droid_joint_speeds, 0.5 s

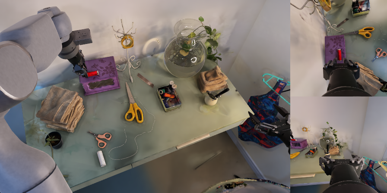R joints -105 58 71 133 42 -33 -23, 422 -341 129, 93 26 -26, 27 -96 0, 102. L joints 111 70 -33 -74 -81 6 53, 602 316 121, 19 -8 -98, -96 -20 -17, 29. Camera 38 94 846, 52 -2 -85, -3 -100 0

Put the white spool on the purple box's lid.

[0.00, 0.00, 0.00, 0.00, 0.00, 0.00, 0.00, 0.00, -0.07, 0.00, 0.01, 0.01, 0.01, 0.01, 0.08, 0.69]
